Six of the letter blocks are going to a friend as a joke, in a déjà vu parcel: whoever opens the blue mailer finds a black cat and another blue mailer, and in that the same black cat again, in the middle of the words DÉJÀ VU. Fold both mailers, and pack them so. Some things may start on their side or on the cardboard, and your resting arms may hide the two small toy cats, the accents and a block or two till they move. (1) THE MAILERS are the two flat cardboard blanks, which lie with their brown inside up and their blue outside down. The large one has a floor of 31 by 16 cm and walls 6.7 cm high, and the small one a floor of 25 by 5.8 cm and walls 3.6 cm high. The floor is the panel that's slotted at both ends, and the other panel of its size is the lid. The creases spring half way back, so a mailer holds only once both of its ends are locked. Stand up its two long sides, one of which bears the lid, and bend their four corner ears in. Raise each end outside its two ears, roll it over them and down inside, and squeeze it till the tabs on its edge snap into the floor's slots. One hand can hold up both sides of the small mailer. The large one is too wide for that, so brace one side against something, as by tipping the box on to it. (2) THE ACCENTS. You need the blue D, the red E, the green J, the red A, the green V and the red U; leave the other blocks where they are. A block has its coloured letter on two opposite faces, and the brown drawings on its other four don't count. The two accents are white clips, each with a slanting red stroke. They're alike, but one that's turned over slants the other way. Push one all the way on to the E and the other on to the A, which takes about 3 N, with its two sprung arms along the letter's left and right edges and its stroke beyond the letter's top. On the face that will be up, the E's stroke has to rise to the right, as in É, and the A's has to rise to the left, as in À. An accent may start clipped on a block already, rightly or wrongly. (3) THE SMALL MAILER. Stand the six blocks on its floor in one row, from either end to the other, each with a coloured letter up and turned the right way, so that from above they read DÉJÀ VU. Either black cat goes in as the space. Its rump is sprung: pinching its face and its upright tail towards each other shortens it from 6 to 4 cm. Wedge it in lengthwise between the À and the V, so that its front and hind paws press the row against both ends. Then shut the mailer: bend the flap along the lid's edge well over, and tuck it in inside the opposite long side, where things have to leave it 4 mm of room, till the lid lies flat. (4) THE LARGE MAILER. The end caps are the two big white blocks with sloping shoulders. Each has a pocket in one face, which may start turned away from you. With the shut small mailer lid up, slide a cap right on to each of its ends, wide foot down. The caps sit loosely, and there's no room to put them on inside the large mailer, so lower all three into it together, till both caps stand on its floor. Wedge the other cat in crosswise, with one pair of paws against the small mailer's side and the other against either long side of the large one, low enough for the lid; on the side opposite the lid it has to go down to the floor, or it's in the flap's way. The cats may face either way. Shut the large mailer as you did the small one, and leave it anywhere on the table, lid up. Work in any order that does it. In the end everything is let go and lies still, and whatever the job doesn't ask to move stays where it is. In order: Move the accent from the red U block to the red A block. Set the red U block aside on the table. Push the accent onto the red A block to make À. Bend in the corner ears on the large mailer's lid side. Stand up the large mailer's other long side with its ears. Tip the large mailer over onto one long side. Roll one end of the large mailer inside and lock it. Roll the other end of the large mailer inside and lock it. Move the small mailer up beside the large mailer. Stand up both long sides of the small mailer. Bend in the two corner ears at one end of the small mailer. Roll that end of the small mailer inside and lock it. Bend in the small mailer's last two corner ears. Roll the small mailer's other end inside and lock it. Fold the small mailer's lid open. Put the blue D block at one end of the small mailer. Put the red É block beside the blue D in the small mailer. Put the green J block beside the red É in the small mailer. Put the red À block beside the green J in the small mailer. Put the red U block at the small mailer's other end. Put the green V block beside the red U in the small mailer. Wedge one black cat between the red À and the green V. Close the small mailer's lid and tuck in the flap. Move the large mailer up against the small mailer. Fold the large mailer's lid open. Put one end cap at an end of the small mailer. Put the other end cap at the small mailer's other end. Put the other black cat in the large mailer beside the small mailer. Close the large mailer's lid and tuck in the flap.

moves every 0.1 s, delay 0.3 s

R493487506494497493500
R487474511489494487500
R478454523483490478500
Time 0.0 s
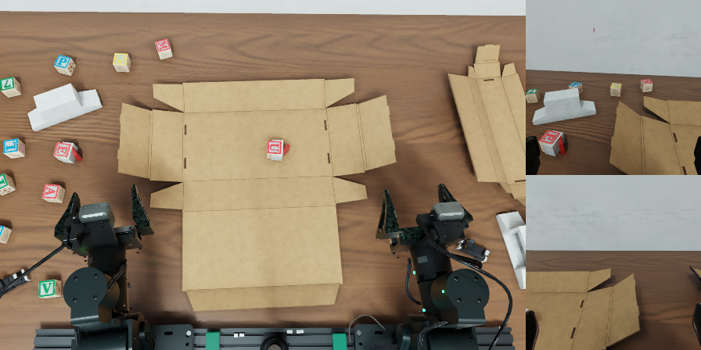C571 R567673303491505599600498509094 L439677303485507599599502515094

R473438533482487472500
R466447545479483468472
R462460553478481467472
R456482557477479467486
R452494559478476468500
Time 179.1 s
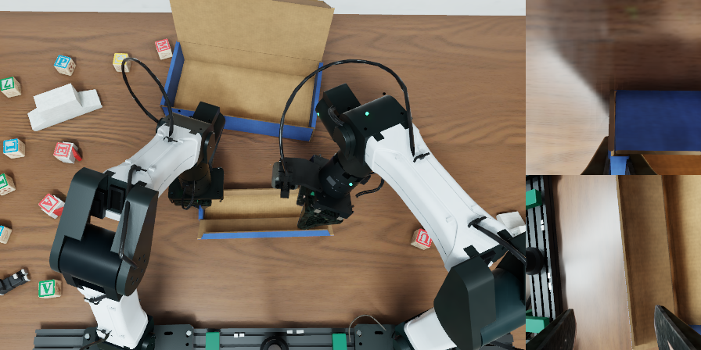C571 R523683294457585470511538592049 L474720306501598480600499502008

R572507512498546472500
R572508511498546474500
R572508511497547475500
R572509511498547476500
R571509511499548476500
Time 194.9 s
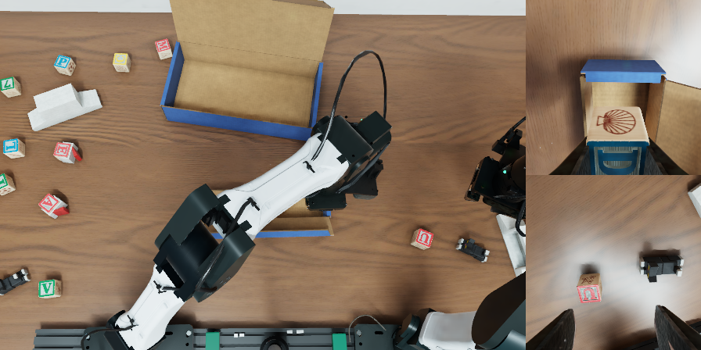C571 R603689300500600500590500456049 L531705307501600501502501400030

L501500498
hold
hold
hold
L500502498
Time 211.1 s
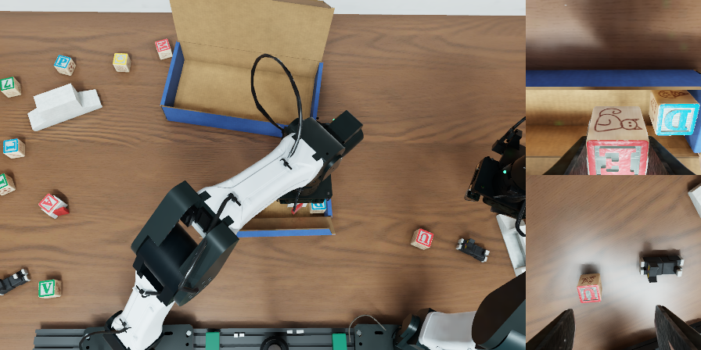C571 R603689300500600500590500456049 L523709308500600501600500501035

L496509502
L496510502
L496512502
L497513502
L497513502
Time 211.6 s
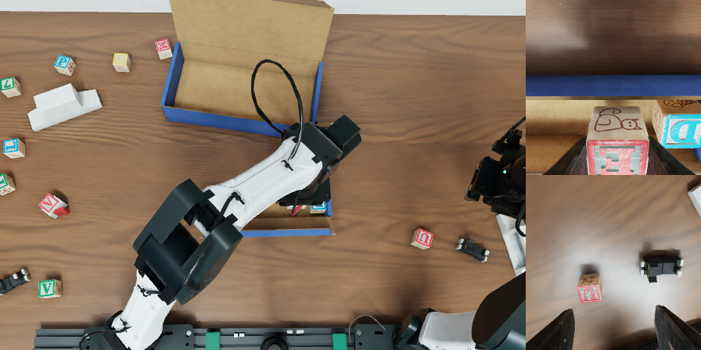C571 R603689300500600500590500456049 L523712308500600501600500500035

L497512503
L499509500
L501505497
L501503497
L501503499500499499490
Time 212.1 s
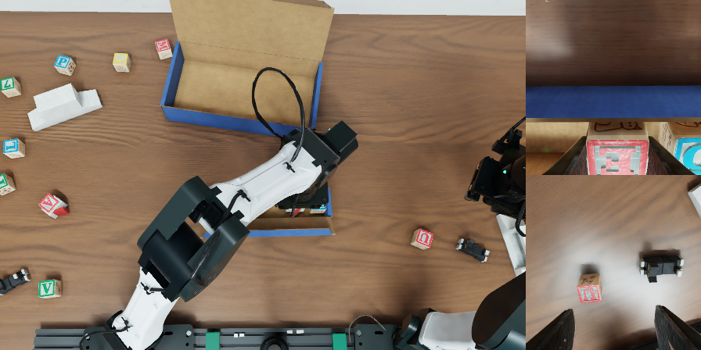C571 R603689300500600500590500456049 L523718308500600500600500500035

L501502499
hold
hold
hold
L499498499500499499514
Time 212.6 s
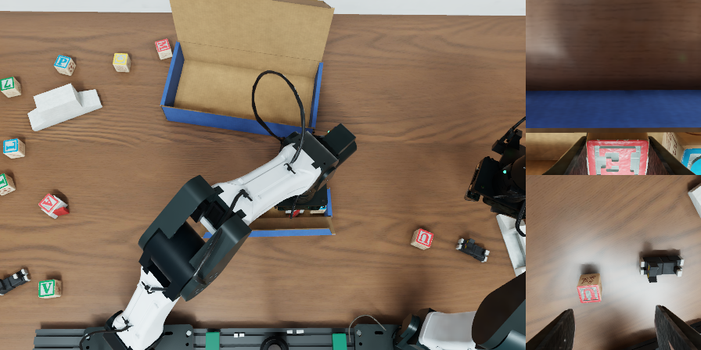C571 R603689300500600500590500456049 L523719308500600501600500500035

L499497500501499499510
L504479504502499497505
L512458511505499494500
L509447514506498494520
L506441516506497493520
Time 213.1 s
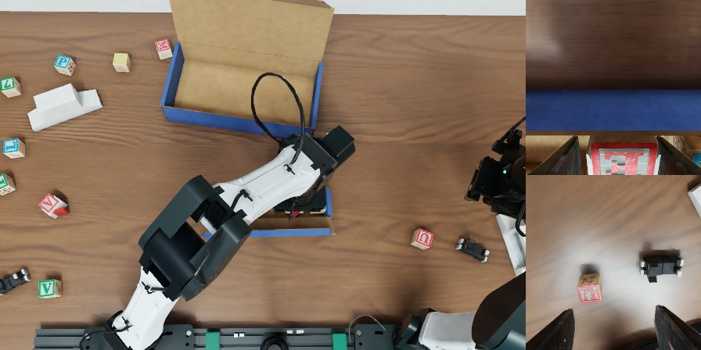C571 R603689300500600500590500456049 L522720307499600500600501500044

L483453509504496496510
L465467505502496498500
L443478504501496499500
L429484504500496500500
L424485507501496498500
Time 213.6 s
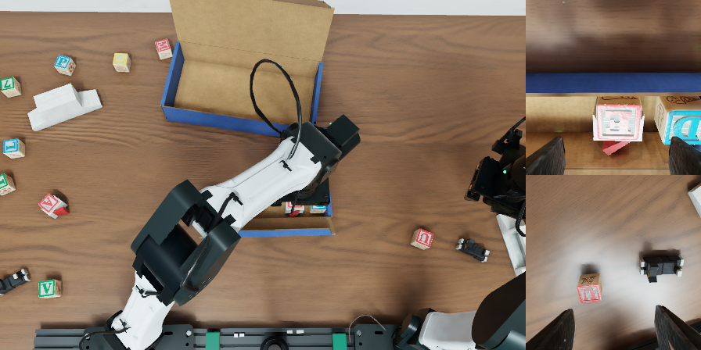C571 R603689300500600500590500456049 L519709308500600501600500502064

L426483510504497496500
L426483510505498496500
L426485509504499497500
L426486509504500498500
L425487509504500498500
